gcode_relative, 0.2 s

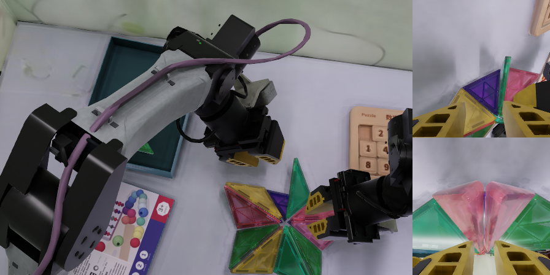R 233 -144 53, -11 58 -81, -98 -19 0, 16. L 315 -60 66, -26 -59 -77, -1 -79 61, 31. Camera 56 -2 817, 35 4 -94, 11 -99 0

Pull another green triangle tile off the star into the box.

T1 G91 G1 X-0.1 Y0.1 Z-0.3 A0.0 B0.0 C0.0 S17.3
T2 G91 G1 X-2.9 Y-8.7 Z-3.6 A-1.5 B0.4 C-0.6 S30.0
